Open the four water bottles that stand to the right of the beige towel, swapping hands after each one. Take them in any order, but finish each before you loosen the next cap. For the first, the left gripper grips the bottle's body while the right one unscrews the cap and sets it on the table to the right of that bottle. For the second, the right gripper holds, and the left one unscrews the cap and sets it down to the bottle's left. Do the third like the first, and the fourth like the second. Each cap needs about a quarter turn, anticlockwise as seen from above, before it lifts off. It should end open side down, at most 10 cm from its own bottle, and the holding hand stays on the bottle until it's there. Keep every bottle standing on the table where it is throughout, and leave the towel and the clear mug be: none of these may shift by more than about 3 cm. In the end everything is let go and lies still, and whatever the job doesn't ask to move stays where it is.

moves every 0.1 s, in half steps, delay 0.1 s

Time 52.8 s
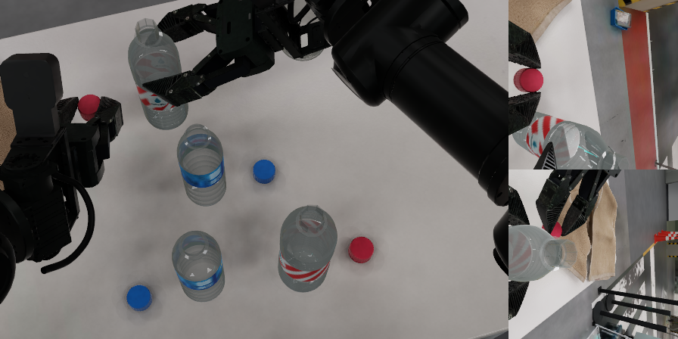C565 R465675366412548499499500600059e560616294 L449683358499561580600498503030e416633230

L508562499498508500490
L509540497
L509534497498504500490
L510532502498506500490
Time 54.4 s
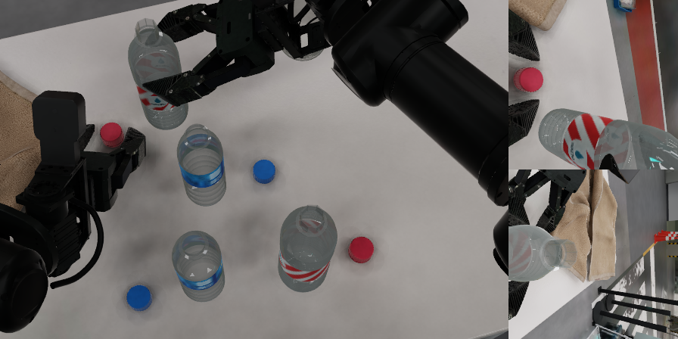C565 R465675366412548499499500600059e560616294 L452702359506562579600499494049e420635232

hold
hold
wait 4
R500500500500500500535 L498488498
R500500500500500500535 L497476495
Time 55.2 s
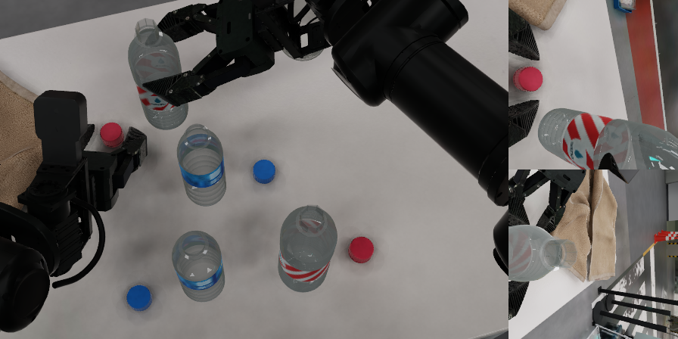C565 R465675366412548499499500600062e560616294 L452702359506562578600499494050e420635232

R516482501500500500528 L493452491
R532462501500500500513 L494436489
R548448504 L496424489
R552444502 L496422489
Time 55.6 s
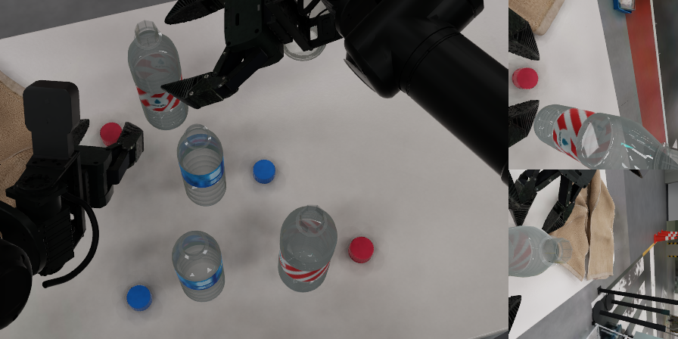C565 R468670366412548499499500600094e567616295 L452693356506562578600499494050e416633230

R551446500 L495430493
R546450501 L495438495
R535466499 L495454495
R524476500 L494466497
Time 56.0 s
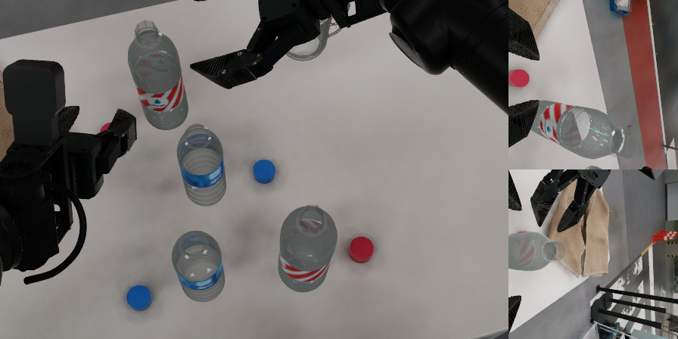C565 R477660366412548499499499600094e579615295 L452680354506562578600499494050e412631229

R511488498 L494484499
R504496499 L494492501
L496496501
L496498501
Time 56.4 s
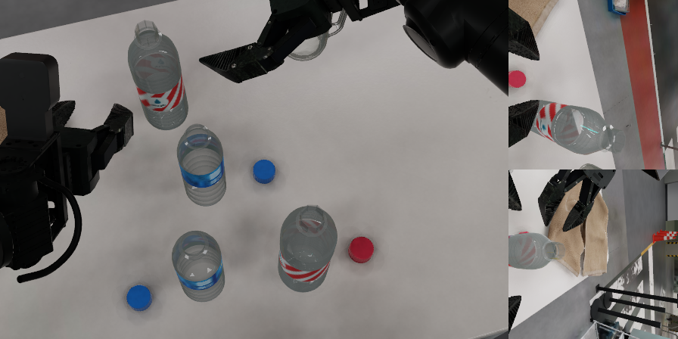C565 R479658366412548499499499600094e582614295 L452677354506562578600499494050e411630229

L496498501
L496498501
L496498501
hold
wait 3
